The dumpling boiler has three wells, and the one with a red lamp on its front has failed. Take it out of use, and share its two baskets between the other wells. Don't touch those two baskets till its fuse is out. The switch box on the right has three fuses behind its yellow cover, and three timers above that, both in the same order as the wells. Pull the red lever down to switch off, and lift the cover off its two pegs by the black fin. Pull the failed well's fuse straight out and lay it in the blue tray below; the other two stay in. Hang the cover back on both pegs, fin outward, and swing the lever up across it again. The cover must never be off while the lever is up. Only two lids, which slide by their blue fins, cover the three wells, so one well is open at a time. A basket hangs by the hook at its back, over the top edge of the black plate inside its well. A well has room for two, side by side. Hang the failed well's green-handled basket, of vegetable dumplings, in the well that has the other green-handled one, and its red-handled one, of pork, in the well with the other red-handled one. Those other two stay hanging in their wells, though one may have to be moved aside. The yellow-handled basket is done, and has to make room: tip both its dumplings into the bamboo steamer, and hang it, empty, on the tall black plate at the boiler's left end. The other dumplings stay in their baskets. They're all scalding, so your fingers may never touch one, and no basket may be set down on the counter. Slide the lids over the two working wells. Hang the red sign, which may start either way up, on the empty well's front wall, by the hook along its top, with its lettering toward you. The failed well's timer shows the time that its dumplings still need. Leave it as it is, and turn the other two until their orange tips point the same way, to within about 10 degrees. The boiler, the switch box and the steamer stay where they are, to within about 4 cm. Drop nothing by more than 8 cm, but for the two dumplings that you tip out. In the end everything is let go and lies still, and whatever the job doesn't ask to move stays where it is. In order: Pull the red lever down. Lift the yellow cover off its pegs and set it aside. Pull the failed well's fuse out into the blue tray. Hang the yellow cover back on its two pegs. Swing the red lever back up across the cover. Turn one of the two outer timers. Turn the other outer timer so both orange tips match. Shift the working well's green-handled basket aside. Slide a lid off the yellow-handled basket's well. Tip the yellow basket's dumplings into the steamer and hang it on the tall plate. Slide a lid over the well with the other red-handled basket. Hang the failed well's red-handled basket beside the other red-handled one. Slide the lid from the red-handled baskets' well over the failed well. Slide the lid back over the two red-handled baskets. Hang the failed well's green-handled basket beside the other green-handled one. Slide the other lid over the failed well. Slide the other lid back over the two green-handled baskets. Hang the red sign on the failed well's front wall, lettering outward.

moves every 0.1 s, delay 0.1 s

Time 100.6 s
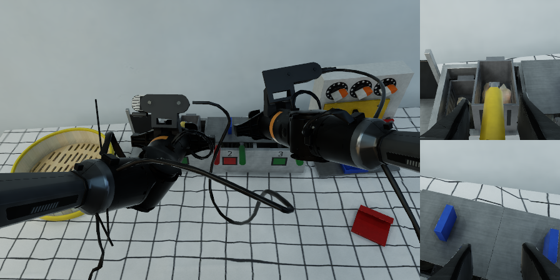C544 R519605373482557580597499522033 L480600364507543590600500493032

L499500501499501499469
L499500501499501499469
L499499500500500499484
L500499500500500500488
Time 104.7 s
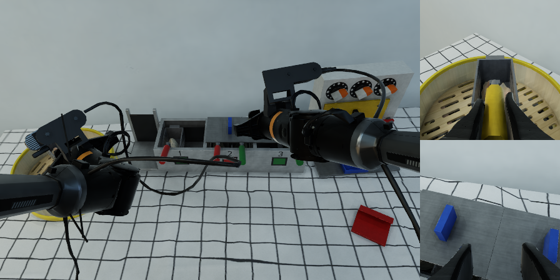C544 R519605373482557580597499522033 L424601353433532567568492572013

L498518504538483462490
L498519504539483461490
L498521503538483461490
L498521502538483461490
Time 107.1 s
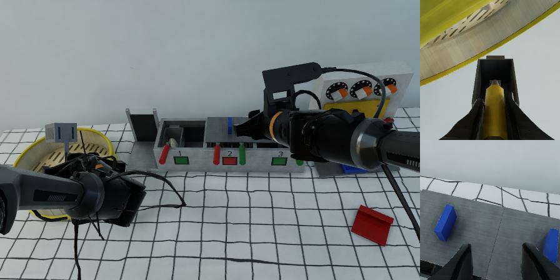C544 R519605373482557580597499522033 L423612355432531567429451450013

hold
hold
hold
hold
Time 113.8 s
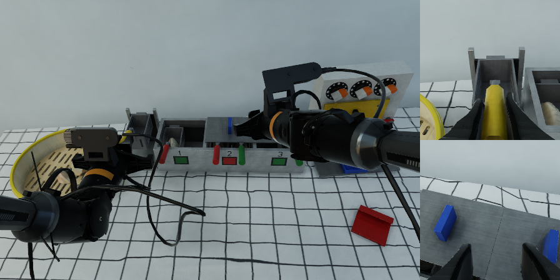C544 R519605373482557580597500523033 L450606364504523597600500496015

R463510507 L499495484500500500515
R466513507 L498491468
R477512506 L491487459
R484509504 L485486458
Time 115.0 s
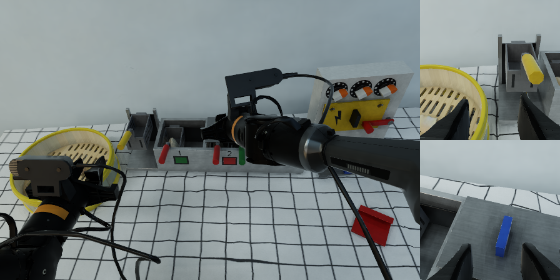C544 R504608374481557580597500523033 L440601344504522597600500495032

hold
hold
hold
hold
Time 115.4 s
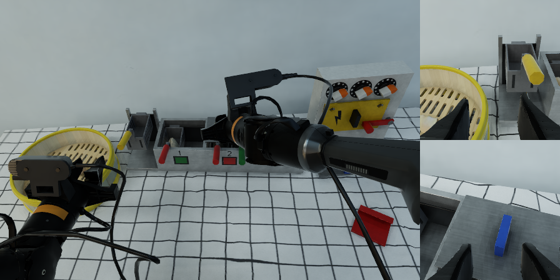C544 R504609375481557580597500523033 L440601344504522597600500495032

hold
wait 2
R500511507
R499522515501500500500
R491526518
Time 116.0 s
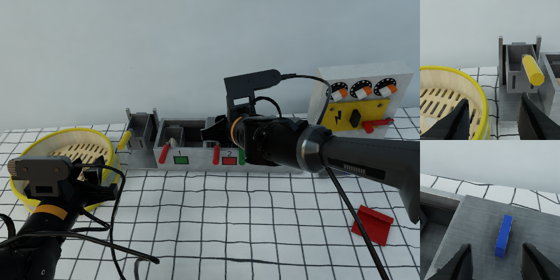C544 R503610375482557580597499523033 L440601344504522597600500496032

R485523518
R471512512
R461503507
R454500502
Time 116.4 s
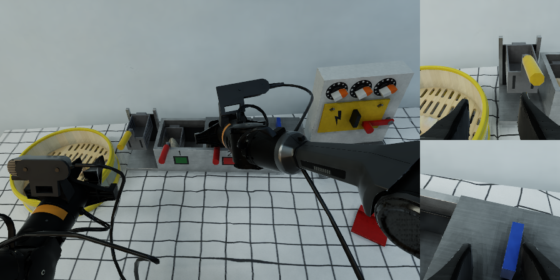C544 R499618382483557581598499521033 L440601344504522597600500496032

R450499499
R451500499
R451500499
R460500499
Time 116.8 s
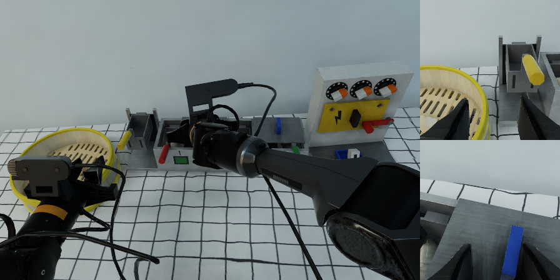C544 R484618383484556581598499521033 L440601344504522597600500496032

R468501498
R481501497
R489501497
R493501497
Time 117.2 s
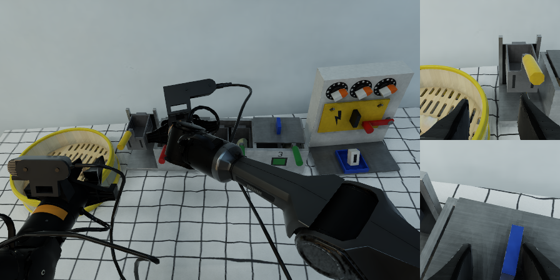C544 R476618383484557581598498521033 L440601344504522597600500496032

R494501497
R494501497
R494501497
R494501497
R494501497
R495500498
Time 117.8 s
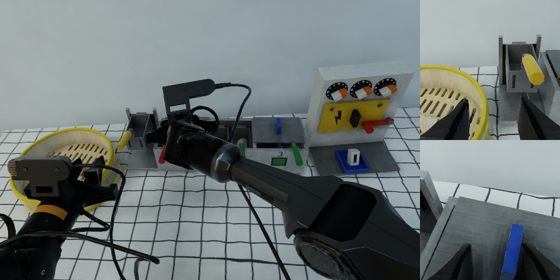C544 R475618383484557581598498521033 L440601344504522597600500496032

R496500499
R498500499
hold
hold
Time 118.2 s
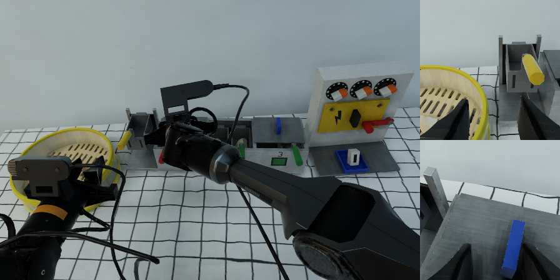C544 R474618382483557581597498522033 L440601344504522597600500496032

hold
hold
hold
R506496497
R511492495499499501500
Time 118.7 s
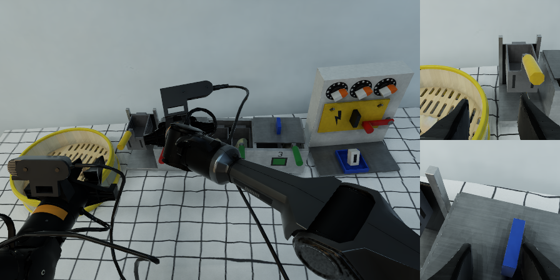C544 R474619382482557580597499523033 L440601344504522597600500496032

R511472482
R511454472
R531456475496501497500
R553467483492501493500
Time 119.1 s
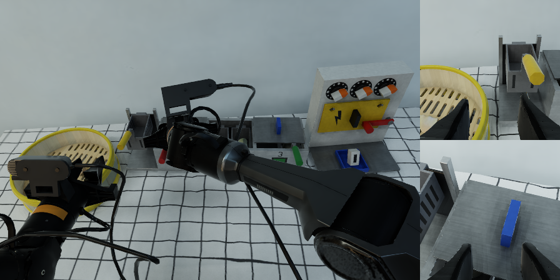C544 R475612374479559578597500526033 L440601344504522597600500496032

R572485493488501491500 L523504502499503501500
R584496501486503490500 L546508504498505501500
R586500502486503493500 L561511507497505503500
R583499500487502495500 L563511509497504503500
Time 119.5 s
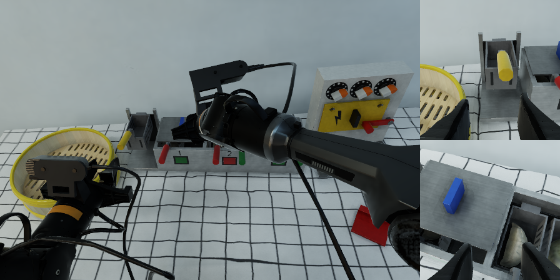C544 R494606370483570570596496527033 L449603344509524597600500491032

R581497499488502497500 L563510509497501503500
R578496499490502499500 L564511508497500503500
R570496499492502501500 L564512508497498502500
R563496499494503502500 L564513508497496501500
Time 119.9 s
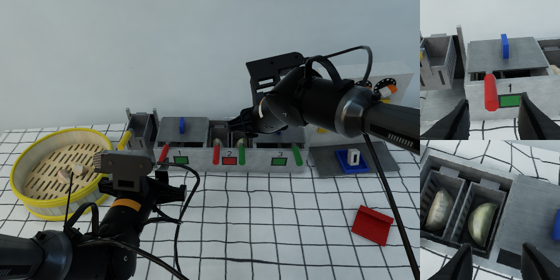C544 R520607369487579559597497526033 L471606347512528595599502487032

R547496500497502502500 L557511507497494500500
R535495501498502502500 L550510506497493499500
R521495502 L536507504498494499500
R513495502 L525506503499495500500
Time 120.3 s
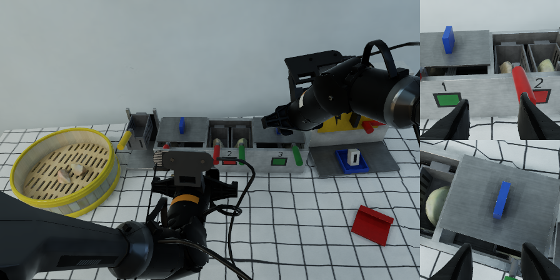C544 R533607368486582556597500524033 L491610350508532594600500491032

R509496502 L513503502500497501500
R508496502 L506501501
R508495502
R508495502
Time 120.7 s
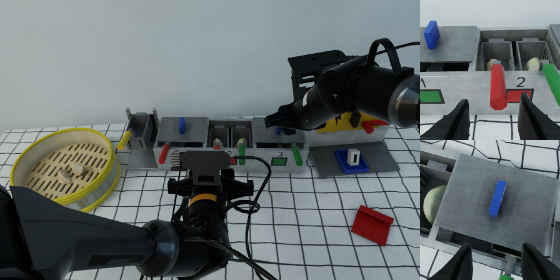C544 R534606368485582555597501524033 L495611350506534594600499494032

R507496502
R504498501
R502499500
hold
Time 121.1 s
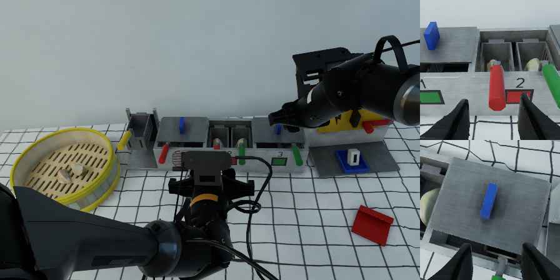C544 R535605369486582556597501524033 L495611350505533594600500494032

hold
hold
hold
L501503508
L501506515
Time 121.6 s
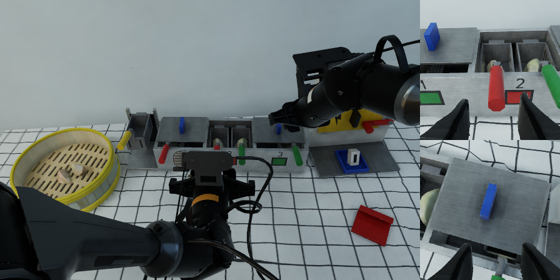C544 R536605369486582556597501523033 L496611350505533594600501495032

L501509521
L501510523499501499500
L503511523
L503511523498501498500
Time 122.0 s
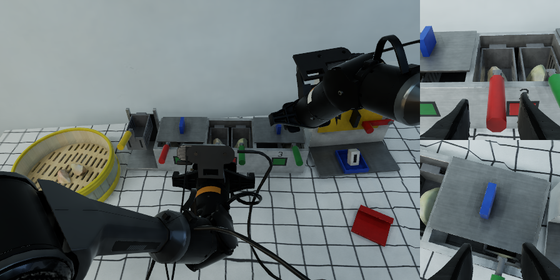C544 R536605369486582556597501523033 L496614357504532595600501496032

L502508516
L502505508
L502503502
L502502501
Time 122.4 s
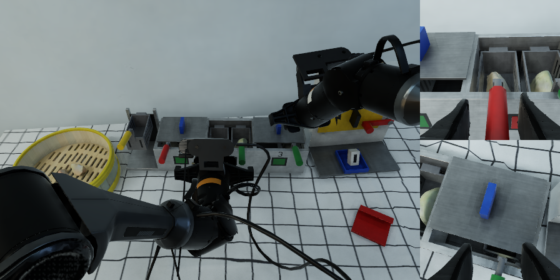C544 R536605369486582556597501523033 L496616361504532595600501496032

L501502501
L501502501
L501502501
hold
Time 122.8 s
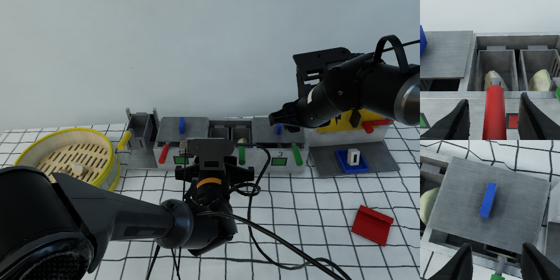C544 R536605369486582556597501523033 L496616362505533594600500495032

hold
hold
hold
L500500500500500500468
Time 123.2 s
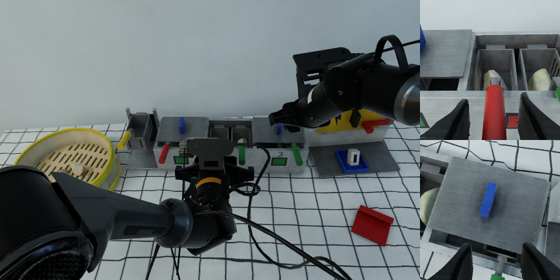C544 R536605369486582556597501523033 L496616362505534594600500495032

L500500500500500500468
L500500500500500500484
L500500500500500500488
L500500500500500500488
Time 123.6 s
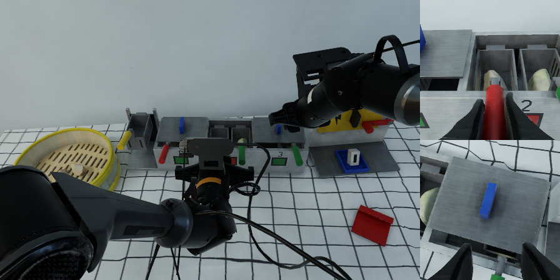C544 R536605369486582556597501523033 L496616362505534594600500495013

L500500500500500500488
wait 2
L500491500499501500490
L500483501
L500468499498501500490
L499454498
L498441495
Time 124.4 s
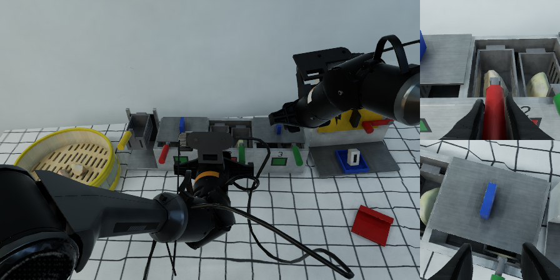C544 R536605369486582556597501523033 L496612362506536593600500494013

L497435492
L479444492
L460454494500503500490
R480496503503499499500 L443467498500503500490
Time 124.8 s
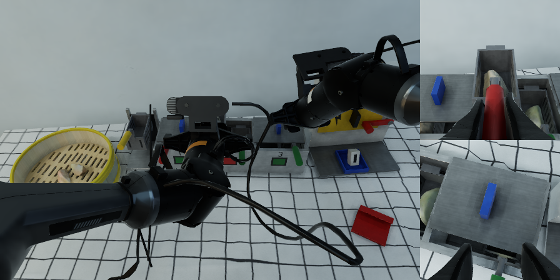C544 R536605369486582556597501523033 L493593360507535593600499493013

R460492505506498499500 L433476501500502500490
R444494507507497499500 L433479502
R438501507507497498500 L435480501
R438507507507499498500 L442481500501500500490
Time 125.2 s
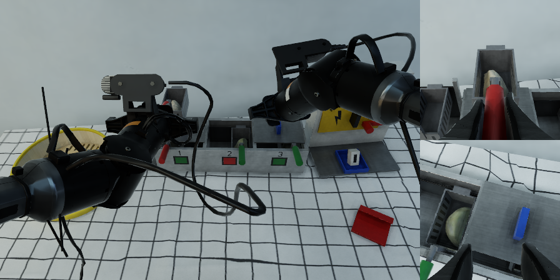C544 R524601371485577562597499525033 L471585361508536593600498492013

R439509507507500499500 L448483499501499501490
R440510507508500500500 L462487499
R440510507509500501500 L474490498
R440513507510501502500 L487493498
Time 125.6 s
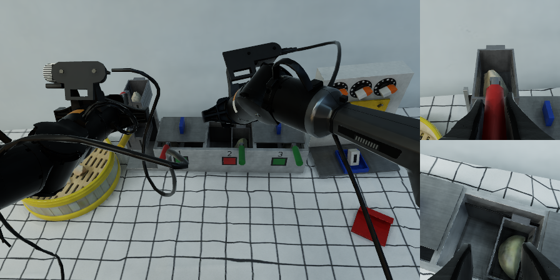C544 R503602374484571569597498526033 L453580362506535593600499494013

R440515507510502503500 L495495497
R446517506509502503500 L499497497
R453518505508502503500 L499496497
R465516504506501502500 L499496497
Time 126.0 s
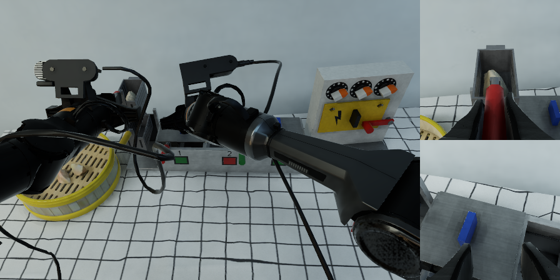C544 R483605376481562576597500524033 L452580362507536593600499493013

R475514502505501501500 L499496497
R487510501 L500497498
R494507500
R497506499
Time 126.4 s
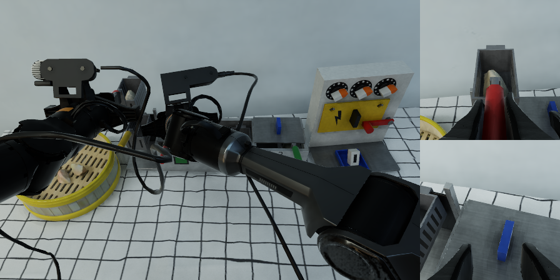C544 R476607377480557580597501523033 L451579362507535593600499493013

R498506498
R498507498
R498507498
R499507499
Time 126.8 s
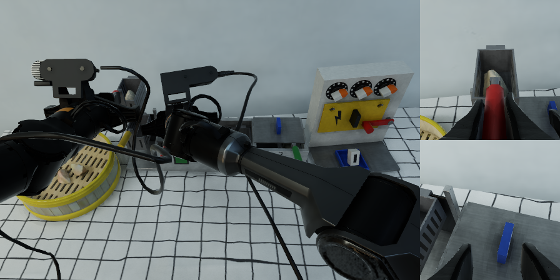C544 R476607377481557580597501523033 L451579362507535593600499493013

R499505499
R499502499
hold
hold
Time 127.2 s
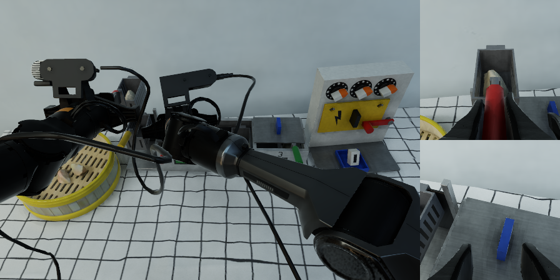C544 R476609377481557580597500523033 L451579362507535593600499493013

hold
R501511508
R501522517
R510524518
R520521518
R534511513
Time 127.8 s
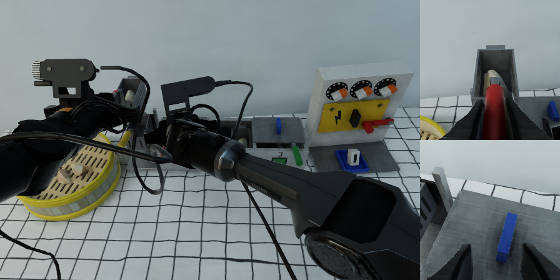C544 R476616380482558579597498524033 L451579362507535593600499493013

R542501507
R546493503
R551492503
R552492503
